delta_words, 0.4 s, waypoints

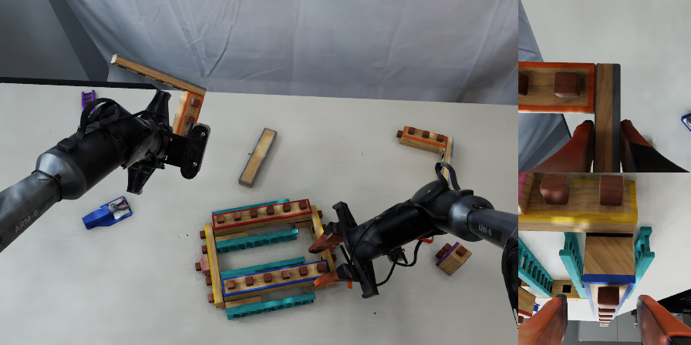R 109 676 258, -70 71 -13, 19 1 -98, 44. L -172 560 430, -3 82 57, -28 54 -79, 15. Camera 758, 0 83 55, 100 0 0

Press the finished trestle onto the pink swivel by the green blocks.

R left 1 down 3 near 1 tipaway 0 open 1 L left 15 down 35 near 33 tipnear 12 ccw 25 tipright 19 close 15
